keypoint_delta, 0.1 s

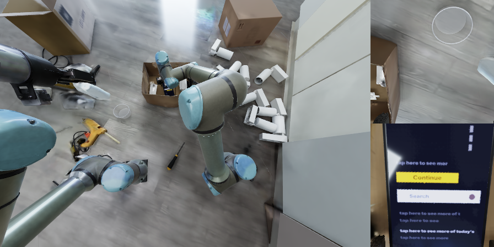R -128 757 580, -6 98 19, -96 0 -27, 87. L -382 348 268, -5 89 46, -100 -1 -9, 88. Camera 771, 4 96 29, 100 -4 0

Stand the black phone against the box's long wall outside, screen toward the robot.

R500500503504500501495500499 L500500500496500500505500500
